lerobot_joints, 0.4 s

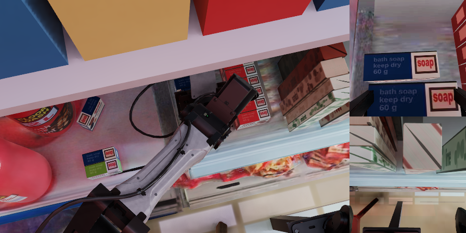R joints -22 64 91 -92 -10 -20, 192 -358 304, 44 0 -90, 0 -100 0, 98. L joints -54 129 102 -36 -30 -47, 378 -72 69, 64 -2 -77, -1 -100 3, 68. Camera 130 41 885, 24 -6 -97, -23 -97 0
{"right_j1.pos": -22.3, "right_j2.pos": 64.0, "right_j3.pos": 91.0, "right_j4.pos": -92.3, "right_j5.pos": -9.7, "right_j6.pos": -20.2, "right_grip.pos": 100, "left_j1.pos": -54.4, "left_j2.pos": 128.8, "left_j3.pos": 101.6, "left_j4.pos": -35.8, "left_j5.pos": -30.3, "left_j6.pos": -47.0, "left_grip.pos": 69}

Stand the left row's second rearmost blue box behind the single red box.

{"right_j1.pos": -22.3, "right_j2.pos": 64.0, "right_j3.pos": 91.0, "right_j4.pos": -92.3, "right_j5.pos": -9.7, "right_j6.pos": -20.2, "right_grip.pos": 100, "left_j1.pos": -54.7, "left_j2.pos": 129.8, "left_j3.pos": 101.1, "left_j4.pos": -36.5, "left_j5.pos": -31.4, "left_j6.pos": -46.7, "left_grip.pos": 64}
